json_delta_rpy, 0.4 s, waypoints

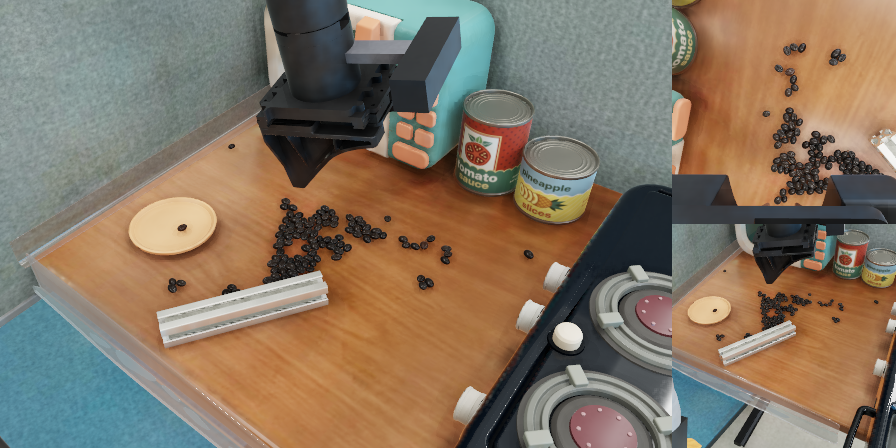R 394 91 56, 14 -13 -98, -95 -31 -9, 21. Camera 51 -240 393, 58 49 -65, 64 -77 -1

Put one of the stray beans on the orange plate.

{"arm": {"position": {"x": 47.9, "y": -58.1, "z": -12.9}, "rotation": {"roll": -0.8, "pitch": 2.7, "yaw": -2.8}}}
